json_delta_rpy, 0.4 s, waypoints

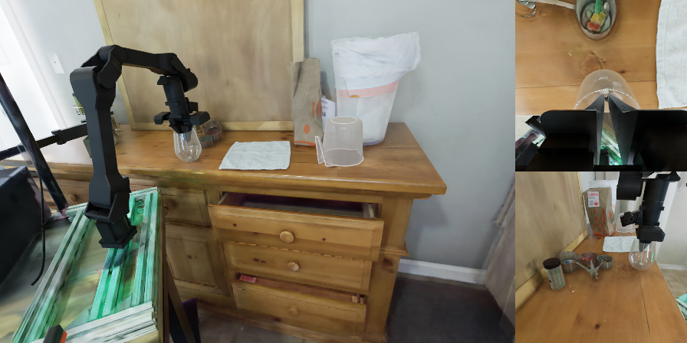R 348 -67 78, 5 -1 -100, -19 -98 0, 4. Camera -422 -465 351, 87 18 -46, 16 -98 -10

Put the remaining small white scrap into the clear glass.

{"arm": {"position": {"x": 0.1, "y": 0.0, "z": -5.9}, "rotation": {"roll": 0.0, "pitch": 0.4, "yaw": 0.0}, "grip": 0.00}}
